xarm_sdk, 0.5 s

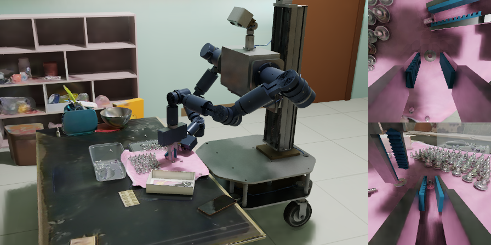R 414 -41 13, 78 53 -33, 56 -83 0, 12. L 404 10 27, 0 0 -100, -90 -43 0, 28. Camera 958 1674 848, -33 -88 -34, -94 35 0
right.set_servo_cartesian([414.0, -40.6, 13.3, 179.8, -70.8, 34.4])
right.set_gripper_position(110)
left.set_servo_cartesian([404.2, 9.9, 26.9, -180.0, -0.1, -64.8])
left.set_gripper_position(261)

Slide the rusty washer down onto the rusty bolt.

right.set_servo_cartesian([413.8, -40.4, 13.6, 179.8, -70.8, 34.4])
right.set_gripper_position(63)
left.set_servo_cartesian([402.3, 10.7, 20.4, -180.3, 0.1, -64.6])
left.set_gripper_position(258)
